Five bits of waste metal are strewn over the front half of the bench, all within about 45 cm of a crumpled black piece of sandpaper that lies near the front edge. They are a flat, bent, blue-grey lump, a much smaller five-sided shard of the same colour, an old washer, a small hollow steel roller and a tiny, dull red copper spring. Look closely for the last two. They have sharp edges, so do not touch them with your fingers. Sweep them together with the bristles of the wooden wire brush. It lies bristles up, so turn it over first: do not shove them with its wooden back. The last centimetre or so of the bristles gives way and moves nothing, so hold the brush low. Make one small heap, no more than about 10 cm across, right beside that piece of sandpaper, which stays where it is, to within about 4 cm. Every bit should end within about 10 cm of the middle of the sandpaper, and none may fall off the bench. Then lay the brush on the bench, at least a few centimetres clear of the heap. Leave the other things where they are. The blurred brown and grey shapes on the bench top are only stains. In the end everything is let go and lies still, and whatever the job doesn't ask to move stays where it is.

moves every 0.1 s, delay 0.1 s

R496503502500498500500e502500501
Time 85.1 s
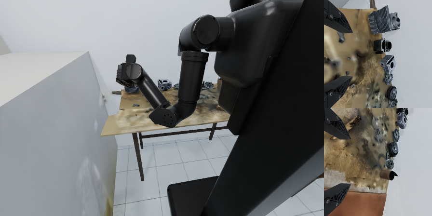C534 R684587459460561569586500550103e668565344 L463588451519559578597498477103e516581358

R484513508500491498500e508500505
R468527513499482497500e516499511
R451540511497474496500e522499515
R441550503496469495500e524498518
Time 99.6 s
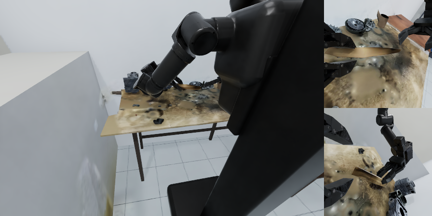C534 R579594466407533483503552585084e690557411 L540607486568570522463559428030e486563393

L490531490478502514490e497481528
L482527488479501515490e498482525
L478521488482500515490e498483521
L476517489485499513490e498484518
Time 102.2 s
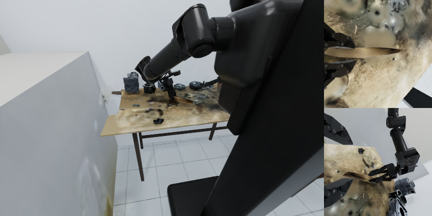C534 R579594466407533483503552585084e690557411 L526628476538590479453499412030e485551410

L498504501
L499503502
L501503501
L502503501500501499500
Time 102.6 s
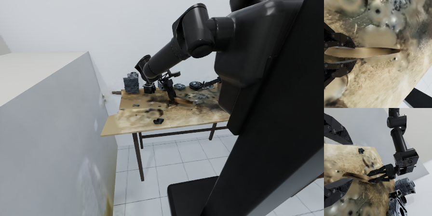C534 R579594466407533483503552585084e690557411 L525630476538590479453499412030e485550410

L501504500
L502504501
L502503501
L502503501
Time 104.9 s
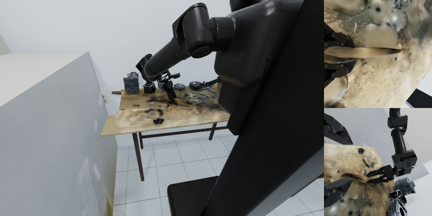C534 R579594466407533483503552585084e690557411 L525633476539590478452500412031e486549412

L501502499
L501502499
L501502500
L501502500
hold
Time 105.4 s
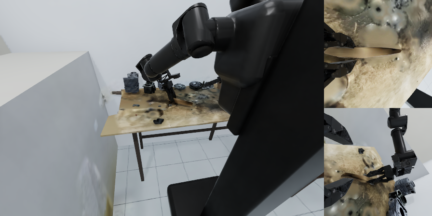C534 R579594466407533483503552585084e690557411 L525633476538590478452500412030e486549412

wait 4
L501501500
L501503500
L501502500
L501502500
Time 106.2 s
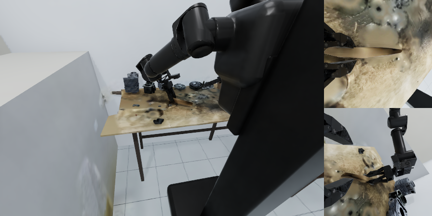C534 R579594466407533483503552585084e690557411 L525634476538590479452500412030e487550413

hold
hold
L501499499500500500490
L501498499
L497499494
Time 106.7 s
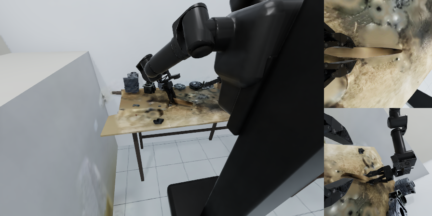C534 R579594466407533483503552585084e690557411 L525634476538590479452499412030e486550412

L493499490500501500490
L490499487
L490499487500501500490
L492499492
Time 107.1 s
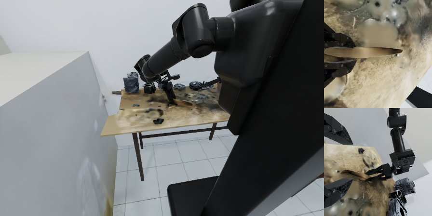C534 R579594466407533483503552585084e690557411 L524634472538590478451500413030e484550409

L492499492
L491499489500501500490
L489499487
L489499487
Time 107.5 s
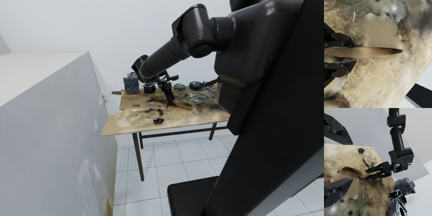C534 R579594466407533483503552585084e690557411 L521634468538590478450500414030e480549406

L490499487500501501490
L489499487
L489499487
L489499487
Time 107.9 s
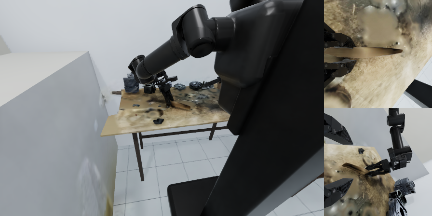C534 R579594466407533483503552585084e690557411 L519634464537590478449500414030e477549402

L490499487
L489499487
L489499487
L489499487
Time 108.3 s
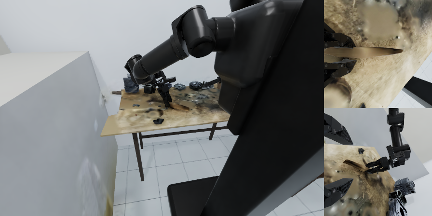C534 R579594466407533483503552585084e690557411 L515634458537590478449500414030e473547397

L489499487
L489499487
L489499487
L489499487
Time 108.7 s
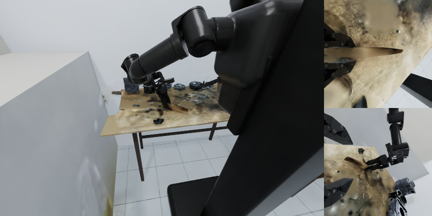C534 R579594466407533483503552585084e690557411 L512634454537590478449500414030e470546393

L489499487
L489499487
L489499486
L490499487499499500490
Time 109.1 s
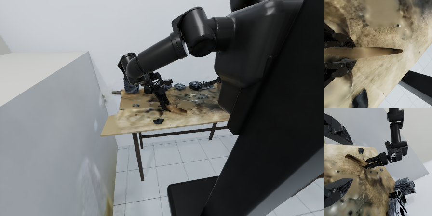C534 R579594466407533483503552585084e690557411 L508634449537590478449500414030e467544389

L490499487
L489499487
L489499486500499500490
L489499487
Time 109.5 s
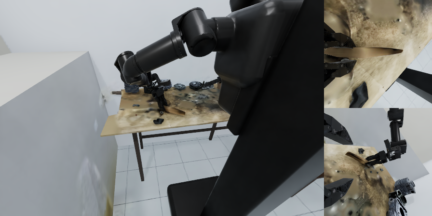C534 R579594466407533483503552585084e690557411 L505634444538590478450500413030e465542385

L489499486500499501490
L490499486500498501490
L489499486
L489499486
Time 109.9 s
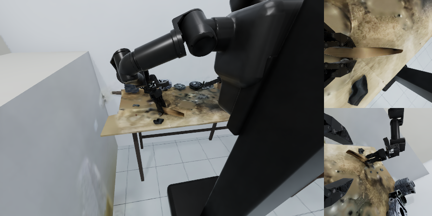C534 R579594466407533483503552585084e690557411 L502634439538590479452500412030e462539381

L490499487499499500490
L490499487
L491499488500498500490
L492499489
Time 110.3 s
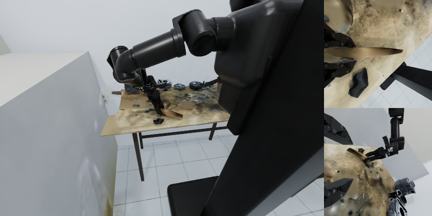C534 R579594466407533483503552585084e690557411 L499634434539590480453500412030e461536377

L492499489
L496496494
L499494499
L501488503
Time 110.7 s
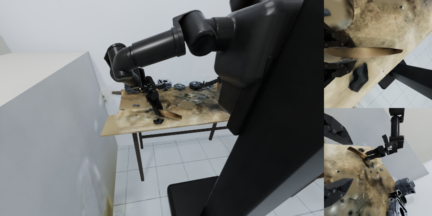C534 R579594466407533483503552585084e690557411 L497634431539590480454500411030e459534375

L500484504
L500482506
L500482506
L500482506
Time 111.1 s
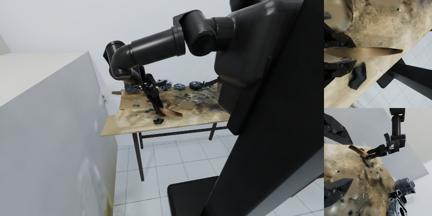C534 R579594466407533483503552585084e690557411 L498630431539590479454499411030e458532374

L499488505
L499493504
L499496502
L499496502
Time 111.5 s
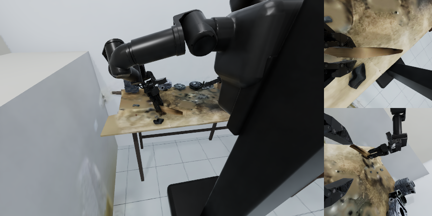C534 R579594466407533483503552585084e690557411 L498626432539590479454499411030e458530374

L499497503
L499497503
L499497502
hold
hold
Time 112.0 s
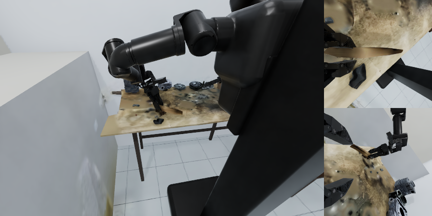C534 R579594466407533483503552585084e690557411 L498626433539590480454500411030e458530374

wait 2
L499502511500496500490e502504504
L495505538501489501490e506513515
L493508568502480502490e513523529
L496506586502475500490e520527541
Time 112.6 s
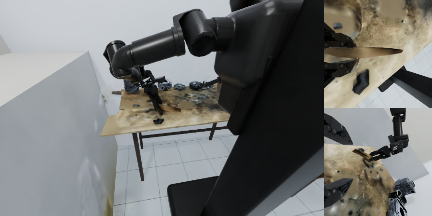C534 R579594466407533483503552585084e690557411 L495627443539591484465499406030e460533378

L501501587501476498490e524524546
L504497575500480498490e523517544
L507496549500487498490e517509530
L505498521500495499490e508504513
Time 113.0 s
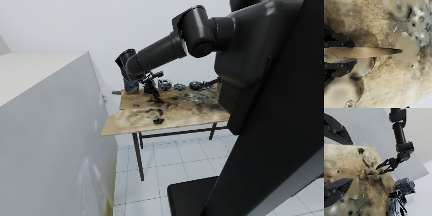C534 R579594466407533483503552585084e690557411 L494628471543590497493499400030e467541392

L502500504
hold
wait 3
L500504500500500500508
L500506499
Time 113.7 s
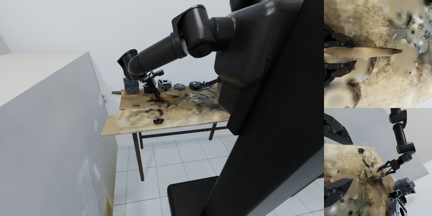C534 R579594466407533483503552585084e690557411 L495627476543590499498500400030e469542396

L501507499
L501507499
L501507499
L501507498
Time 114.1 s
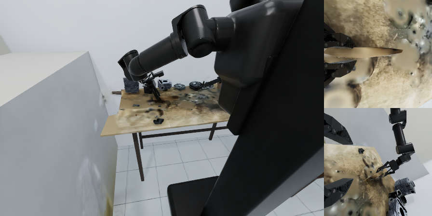C534 R579594466407533483503552585084e690557411 L495629476544590499498500400030e469543396

L501506498
L501506498
L501506498
L501507498
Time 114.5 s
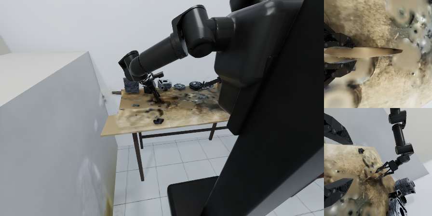C534 R579594466407533483503552585084e690557411 L495631476544590499498500400030e470543396

L501507498
L501505498
L501504498
L501505499
